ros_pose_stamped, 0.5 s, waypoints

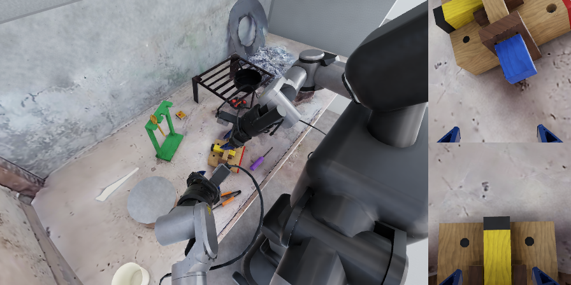R 370 25 118, 49 23 -84, 42 -91 0, 46. L 311 180 110, 34 -63 -69, -93 -12 -35, 51. Camera 106 382 750, 38 -43 -82, -74 -67 0
right_pose: {position: {x: 0.3701, y: 0.0252, z: 0.1178}, orientation: {x: -0.936, y: -0.205, z: -0.278, w: 0.063}}
right_gripper: {position: 0.0463}
left_pose: {position: {x: 0.3106, y: 0.1801, z: 0.1096}, orientation: {x: 0.646, y: -0.655, z: 0.376, w: 0.110}}
left_gripper: {position: 0.0513}

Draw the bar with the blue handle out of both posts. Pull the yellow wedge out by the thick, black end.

right_pose: {position: {x: 0.3745, y: 0.0269, z: 0.1152}, orientation: {x: -0.935, y: -0.201, z: -0.287, w: 0.062}}
right_gripper: {position: 0.0457}
left_pose: {position: {x: 0.3126, y: 0.1210, z: 0.1118}, orientation: {x: 0.741, y: -0.482, z: 0.393, w: 0.253}}
left_gripper: {position: 0.0516}
